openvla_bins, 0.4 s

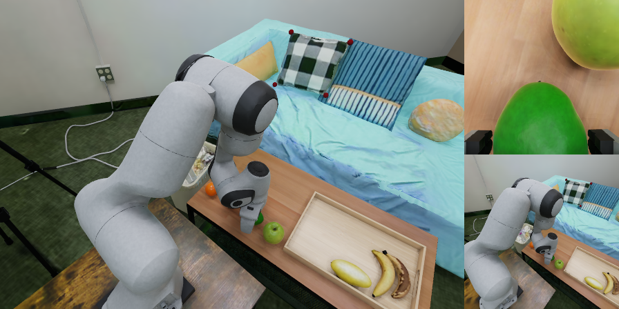R 79 241 974, -1 70 72, -32 68 -66, 77. Camera 901, 2 -70 -72

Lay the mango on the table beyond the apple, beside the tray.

128 128 128 128 128 128 255
